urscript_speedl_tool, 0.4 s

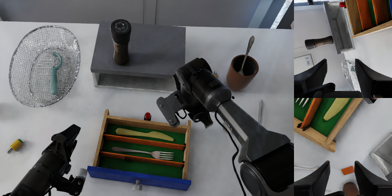R 144 766 392, 12 98 13, -48 -5 87, 46. L -165 717 283, 38 33 87, -29 93 -23, 54. Camera 861, 2 87 48, 100 -3 0

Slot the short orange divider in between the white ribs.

speedl(in_tool([-0.099, 0.011, 0.025, -0.05, -0.18, -0.38]), a=5) # right
rq_move(87) # right
speedl(in_tool([0.000, 0.000, 0.000, 0.00, 0.00, 0.00]), a=5) # left
rq_move(116) # left
